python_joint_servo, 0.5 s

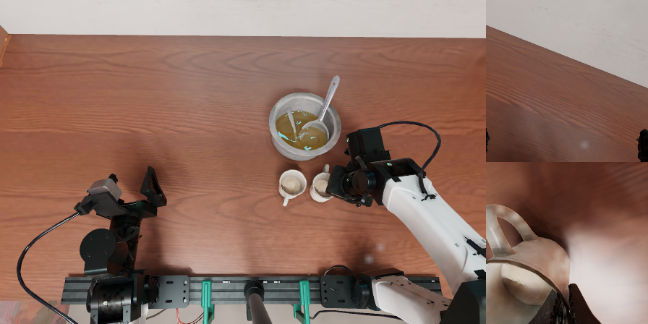R joints 9 80 43 -44 -3 29, 239 -211 66, 15 6 -99, -34 -93 -10, 6. L joints 6 1 1 -8 5 -20, 242 270 171, 99 3 -15, 8 -94 34, 95. Camera 65 35 785, 32 -1 -95, 0 -100 1
right.servo_j([0.157, 1.395, 0.744, -0.764, -0.048, 0.501])
right.gripper.move(0.006)
left.servo_j([0.097, 0.026, 0.013, -0.134, 0.084, -0.352])
left.gripper.move(0.095)

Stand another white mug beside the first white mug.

right.servo_j([0.158, 1.394, 0.743, -0.761, -0.048, 0.501])
right.gripper.move(0.028)
